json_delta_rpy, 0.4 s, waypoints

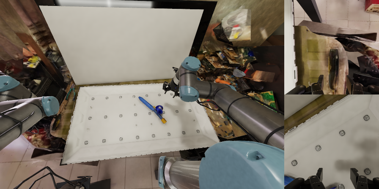R 469 -294 132, 15 0 -99, -55 -83 -8, 57. L 415 457 80, 0 0 -100, 8 100 0, 48. Camera 69 2 751, 55 -14 -82, -15 -99 7

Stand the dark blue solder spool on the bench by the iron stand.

{"right": {"position": {"x": -83.4, "y": 74.1, "z": -43.1}, "rotation": {"roll": -5.0, "pitch": 1.4, "yaw": 22.2}}, "left": {"position": {"x": 0.5, "y": -0.7, "z": 0.2}, "rotation": {"roll": 0.0, "pitch": -0.1, "yaw": 0.0}, "grip": 0.54}}
